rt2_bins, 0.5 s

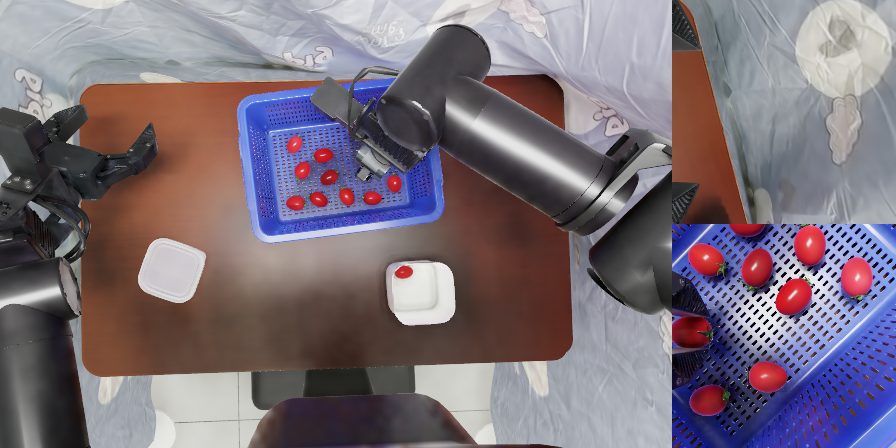R 298 -72 53, -1 -1 -100, 77 -63 0, 27. L 369 342 162, 77 -21 -60, -28 -96 -2, 103. Camera 169 23 788, 2 -3 -100, -2 -100 3

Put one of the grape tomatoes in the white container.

0 75 107 188 137 126 176 201 128 128 128 128 128 128 0
